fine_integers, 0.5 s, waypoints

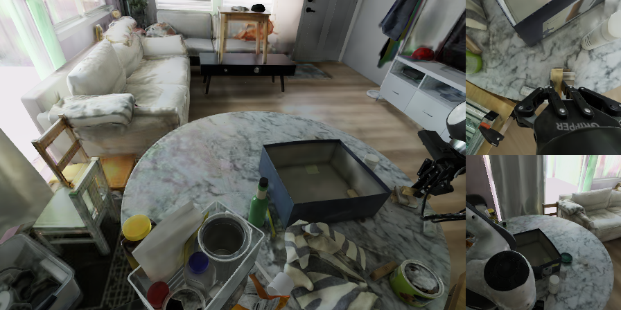R 344 -356 76, 16 13 -98, 53 -85 -2, 25. Camera 373 423 585, 56 -54 -63, -65 -75 5
34387,-35623,7630,-29318,-8453,-2962,2475

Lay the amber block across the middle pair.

35113,-36681,5191,-29640,-7908,-3067,46
